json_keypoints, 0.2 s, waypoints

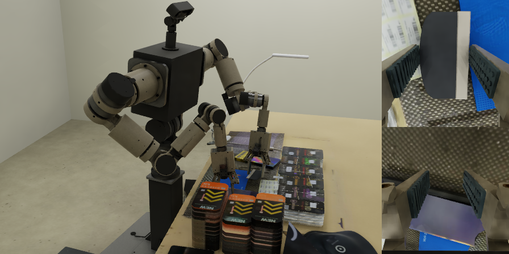R 412 -230 66, 12 5 -99, -93 -35 -13, 37. L 437 36 40, 0 -28 -96, -100 1 0, 52. Base. Camera 940 -1607 871, -42 84 -34, 90 44 0
{"right": {"points": [397.4, -235.8, 185.0, 438.2, -219.7, 69.7, 385.6, -239.9, 62.3]}, "left": {"points": [436.9, 69.1, 155.3, 401.1, 36.4, 39.9, 472.7, 35.8, 40.0]}, "base": [0.0, 0.0, 0.000]}

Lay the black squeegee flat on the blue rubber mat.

{"right": {"points": [397.8, -234.7, 184.5, 439.3, -218.5, 69.4, 385.5, -239.1, 61.7]}, "left": {"points": [359.0, 57.1, 150.2, 328.3, 24.3, 34.9, 388.4, 23.4, 34.9]}, "base": [0.0, 0.0, 0.001]}
